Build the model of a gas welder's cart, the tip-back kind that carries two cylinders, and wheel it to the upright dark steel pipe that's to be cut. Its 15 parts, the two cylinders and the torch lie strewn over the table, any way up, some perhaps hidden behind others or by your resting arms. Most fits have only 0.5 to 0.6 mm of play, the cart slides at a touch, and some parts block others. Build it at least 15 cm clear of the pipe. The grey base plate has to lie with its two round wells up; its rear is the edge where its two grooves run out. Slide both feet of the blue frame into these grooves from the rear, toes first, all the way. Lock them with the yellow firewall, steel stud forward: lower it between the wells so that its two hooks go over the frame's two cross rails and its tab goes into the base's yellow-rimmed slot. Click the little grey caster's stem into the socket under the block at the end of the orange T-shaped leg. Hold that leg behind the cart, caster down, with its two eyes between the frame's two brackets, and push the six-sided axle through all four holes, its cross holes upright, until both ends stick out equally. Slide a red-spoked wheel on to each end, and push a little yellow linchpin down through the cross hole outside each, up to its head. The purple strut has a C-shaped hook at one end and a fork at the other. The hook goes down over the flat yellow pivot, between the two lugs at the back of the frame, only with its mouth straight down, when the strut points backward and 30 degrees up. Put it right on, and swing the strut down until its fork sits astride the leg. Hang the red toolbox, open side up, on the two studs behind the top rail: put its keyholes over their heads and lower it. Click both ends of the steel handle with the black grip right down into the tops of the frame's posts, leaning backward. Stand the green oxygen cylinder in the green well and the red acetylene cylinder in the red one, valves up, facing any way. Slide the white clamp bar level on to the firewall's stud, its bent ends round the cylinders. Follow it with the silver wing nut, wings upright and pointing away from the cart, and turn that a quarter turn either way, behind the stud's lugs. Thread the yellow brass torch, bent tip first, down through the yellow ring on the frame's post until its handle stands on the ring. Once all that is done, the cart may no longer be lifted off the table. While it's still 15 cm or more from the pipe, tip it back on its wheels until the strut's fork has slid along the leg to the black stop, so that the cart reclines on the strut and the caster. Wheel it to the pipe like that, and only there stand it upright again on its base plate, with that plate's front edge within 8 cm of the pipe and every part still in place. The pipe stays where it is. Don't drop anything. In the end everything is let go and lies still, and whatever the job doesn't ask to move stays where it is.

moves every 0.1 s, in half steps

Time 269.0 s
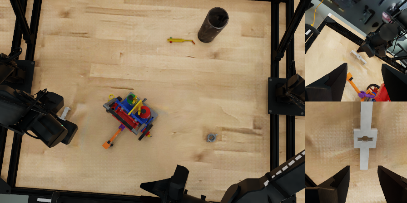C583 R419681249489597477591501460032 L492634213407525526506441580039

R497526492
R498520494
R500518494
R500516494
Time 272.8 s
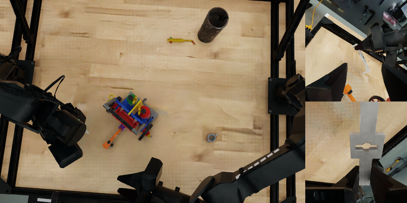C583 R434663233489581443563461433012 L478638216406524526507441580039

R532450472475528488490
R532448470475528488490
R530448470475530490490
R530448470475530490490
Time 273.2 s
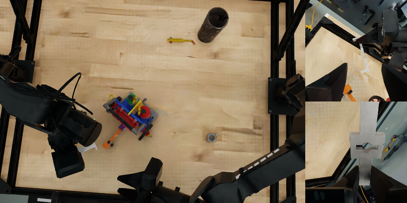C583 R441653227483571432546444431012 L478638216407524526507441580039

R530450472475528488490
R528452472477526488490
R517468483485516493490
R513474485488514495490
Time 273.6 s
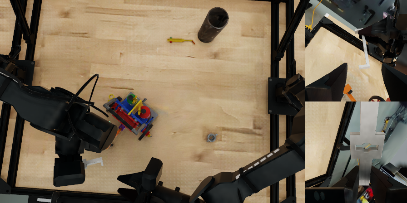C583 R446645222476562425532432434012 L478638216407524526507441580039

R515474485487514493490
R515472485487514493490
R511478487490512495490
R507488491494506496490
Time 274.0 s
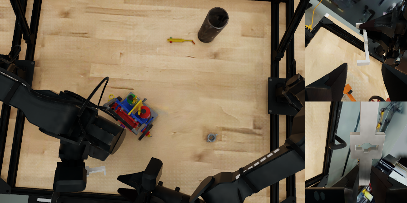C583 R448641219473558423525427436012 L478638216407524526507441580039

R506488494494504496490
R506488494494506496490
R506488494496506498490
R504492496496504498490
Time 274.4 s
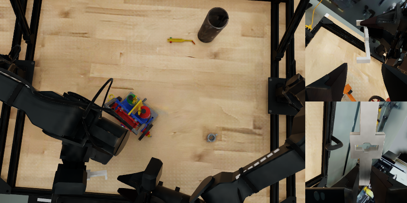C583 R449639218471555422520424438012 L478638216407524526507441580039

R504492496496504498490
R504492496
R504490494496504498490
R502494496
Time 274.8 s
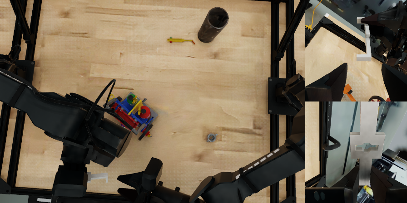C583 R450637217470554421518422440012 L478638216407524526507441580039

R502496498
hold
hold
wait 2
L486502505
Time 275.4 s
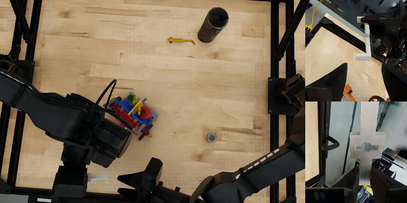C583 R450637217470553421518422440012 L478638216407524526507441580039

L476504508
L476506508
L482506503
L490504499
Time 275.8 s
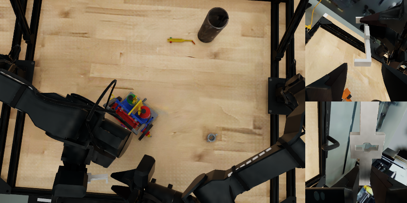C583 R450637217470553421518422440012 L474639217407524526507441580039

L490504503502500502500
L490504503
L490504503
L490504503
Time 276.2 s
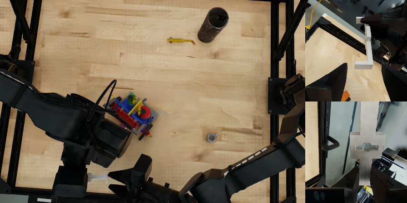C583 R450637217470553421518422440012 L473640218406523526507440580039

L490502503
L490504501
L494502500
L498500500500498500461
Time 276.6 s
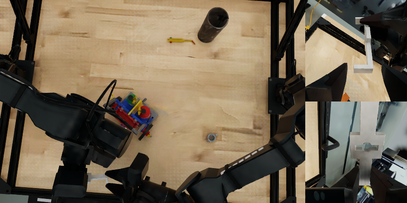C583 R450637217470553421518422440012 L471640219406523526507440580033

L500502500500500500461
L502502498500500500475
L500498498500500500480
L500500500500500500480
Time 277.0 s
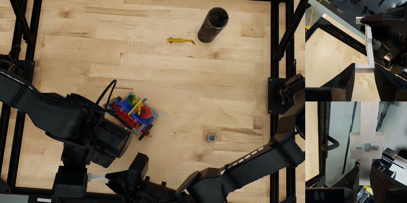C583 R450637217470553421518422440012 L471640218406523526507440580021

L500500500500500500480
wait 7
R500500500500500500514
R498500500500500500513
R500500500500500500511
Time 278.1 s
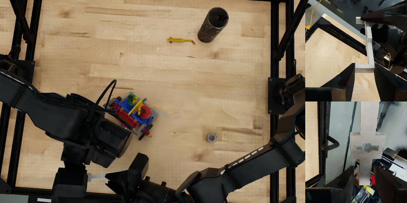C583 R450637217470553421518422440023 L471640218406523526507440580021

hold
hold
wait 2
R505490518
R512480533
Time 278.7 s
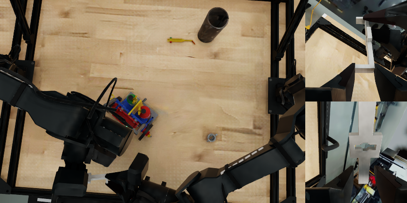C583 R451636219470553421518422441024 L471640218406523526507440580021

R519468549499498492500
R520464555501498488500
R517470543501498486500
R521476547503494478500
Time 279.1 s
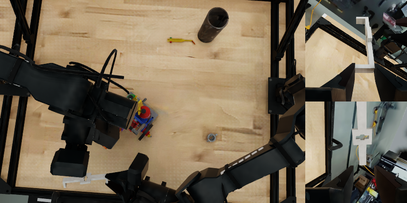C583 R455629229476556421512420441024 L471640218406523526507440580021

R526478554502492468500
R521484541502494476500
R519492543504494476500 L521494509498506502490
R526494552506492470500 L539490517496510504490
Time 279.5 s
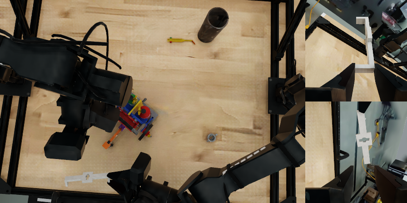C583 R459626238490560421500420439024 L473639219407523528509440580021

R521496543505492478500 L531494512498508504490
R518502535505494482500 L535496520498510506490
R521506543505494480500 L552494531494514506490
R527508550506492476500 L559494536494516506490
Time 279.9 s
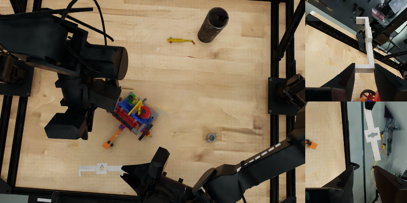C583 R464626247504563423491423437024 L482637224408519535519443580021

R527514550508494475500 L557496538493518509490
R528520552508494475500 L559502542493518511490
R530522556508492475500 L561504546493520511490
R530526558510494475500 L561504544493518511490
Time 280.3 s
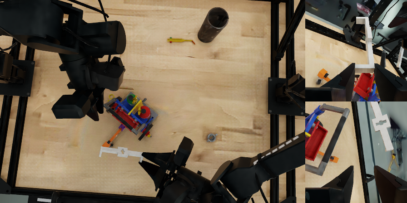C583 R469630258518565427481429432024 L494637233412515546533449579021

R532532558510496477500 L559506542491518511490
R532536558510496477500 L559508542491518513490
R521524537507498485500 L536506528495512508490
R518524535507500483500 L538504526495512508490
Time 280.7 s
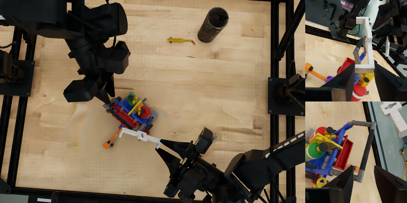C583 R474635267529566431473436428024 L503638240417511555545456577021

R525532544508500477500 L552508531493514513490
R530544556510500475500 L565512538491516515490
R518526533507500485500 L540506523495510508490
R516522529507502485500 L538510522493508511490
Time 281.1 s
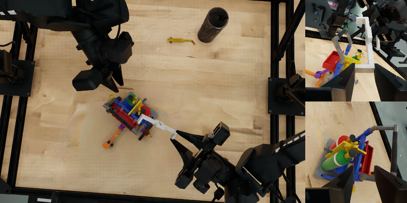C583 R478641276537565434465444425024 L513639246421507561555464575021

R521528537509502479500 L552514529491508515490
R527538548510502475500 L565520536489510517490
R523538545510504477500 L537534540485504509490
R521538541511504479500 L509550545478500501490
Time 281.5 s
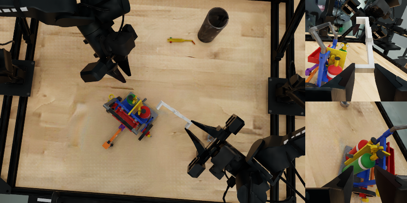C583 R482647283545563437457454422024 L522642252424504565562475575021

R517532537509504481500 L495554544478496497490
R512528529507502485500 L487554541478498495490
R507524522505500490500 L477554540479500491490
R505522516504500494500 L472552538479500489490
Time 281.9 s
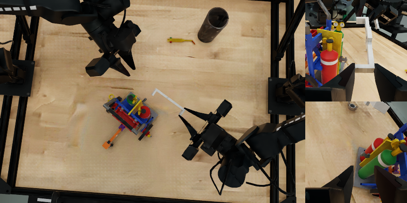C583 R485654290551561440451464421024 L519655262424520562560485579021

R503512510 L472554536477502488490
R500504504 L472556538473504486490
L480544527477504490490
L475542522479506489490
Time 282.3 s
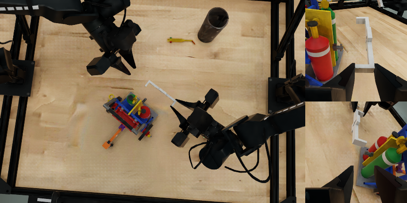C583 R485655291552561440450464421024 L514665269428536560561492579021

L473546520477508490490
L475538518479508491490
L476522502488506495490
L473514490492504495490
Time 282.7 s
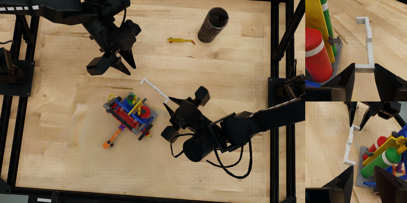C583 R485655290552561440450464421024 L509671271434546559565498576021

L475512486492504497490
L479510487494502496490
L485506493
L489502493
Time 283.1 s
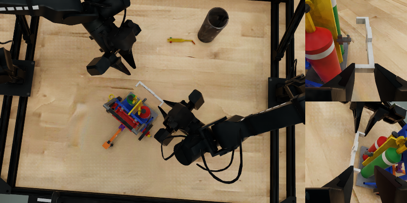C583 R485655290552561440450464421024 L506673269435550558566499575021

L491502491
L491500489
L493500490
L493500490
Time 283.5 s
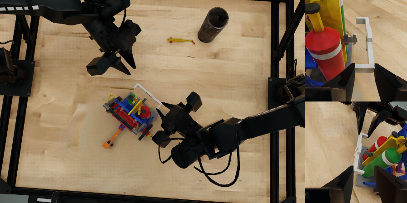C583 R485655290552561440450464421024 L504673267435550558566499575021

L493500492
L495502492
L498502494
hold
